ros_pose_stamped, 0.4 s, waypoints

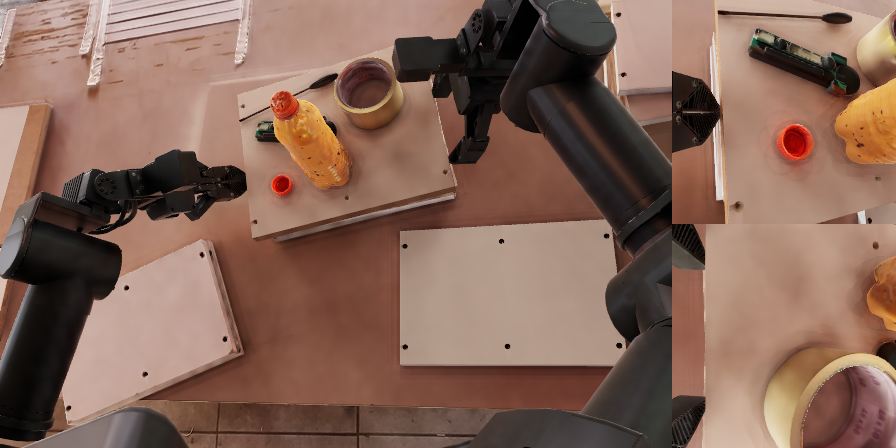R 525 -280 58, 7 43 -90, 99 -12 2, 103. L 554 37 81, 23 -53 -81, -94 10 -34, 0. Camera 76 -241 902, 39 17 -90, -24 -93 -28
right_pose: {position: {x: 0.5248, y: -0.2804, z: 0.0583}, orientation: {x: -0.727, y: -0.648, z: -0.176, w: 0.140}}
right_gripper: {position: 0.1030}
left_pose: {position: {x: 0.5539, y: 0.0369, z: 0.0815}, orientation: {x: 0.602, y: -0.738, z: 0.294, w: 0.081}}
left_gripper: {position: 0.0000}

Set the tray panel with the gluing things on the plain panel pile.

right_pose: {position: {x: 0.5236, y: -0.2877, z: 0.0542}, orientation: {x: -0.725, y: -0.651, z: -0.175, w: 0.140}}
left_pose: {position: {x: 0.5548, y: 0.0424, z: 0.0804}, orientation: {x: 0.601, y: -0.738, z: 0.296, w: 0.078}}
